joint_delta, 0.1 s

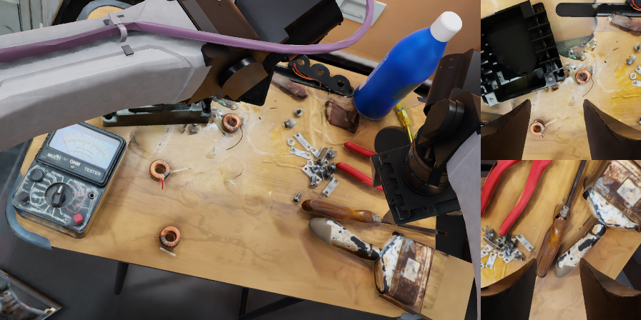R joints -9 85 61 -54 20 55, 270 -304 104, 15 -37 -92, -92 -39 1, 43. L joints -45 106 90 -42 -28 -38, 354 -43 157, 66 0 -75, 1 -100 1, 53. Camera -1 2 698, 41 -15 -90, 17 -96 24

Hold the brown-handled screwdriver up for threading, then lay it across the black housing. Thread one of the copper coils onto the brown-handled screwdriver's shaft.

R508531487508531607496 L468554481571450472495
